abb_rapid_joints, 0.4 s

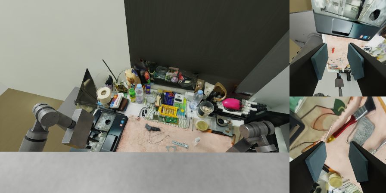R joints 100 -86 81 90 2 -105 -22, 238 -476 106, -9 -7 -99, -51 86 -2, 39. L joints -88 -93 116 -121 -20 110 -119, 291 240 194, -3 -41 -91, 100 -9 0, 34. Torso joints 13. Base. Camera 72 1 875, 56 0 -83, 0 -100 1
T_ROB_R: MoveAbsJ [99.7,-86.2,81.0,90.2,1.9,-105.1,-22.2], vmax, fine, tool0;
T_ROB_R: g_MoveTo 38.6;
T_ROB_L: MoveAbsJ [-88.2,-93.1,116.2,-120.8,-20.2,110.2,-119.4], vmax, fine, tool0;
T_ROB_L: g_MoveTo 34.1;
Set_torso [12.5];
Set_base [0.0,0.0,0.0];

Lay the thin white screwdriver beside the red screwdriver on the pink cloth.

T_ROB_R: MoveAbsJ [101.5,-86.0,93.6,89.3,2.2,-108.2,-8.9], vmax, fine, tool0;
T_ROB_R: g_MoveTo 39.4;
T_ROB_L: g_MoveTo 34.0;
